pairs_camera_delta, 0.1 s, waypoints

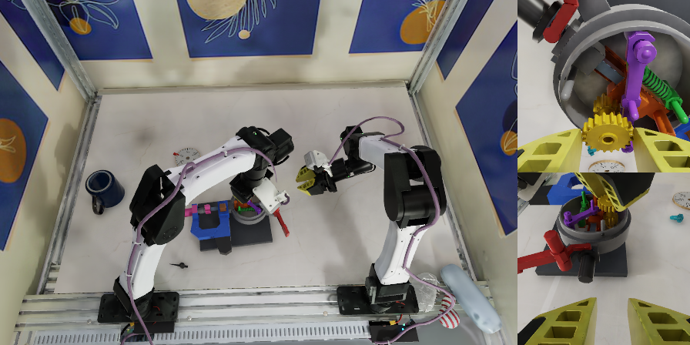R 115 33 990, -89 35 29, -16 -84 51, 19. L -30 52 981, -13 42 90, -66 64 -40, 33. Camera 977, -1 -51 -86

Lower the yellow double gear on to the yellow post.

R: position x=+0 y=+0 z=-1 rotation rx=-0.1 ry=+0.6 rz=+0.3 grip=-1 | L: position x=+0 y=-2 z=-3 rotation rx=+0.2 ry=-0.2 rz=-0.8 grip=-33
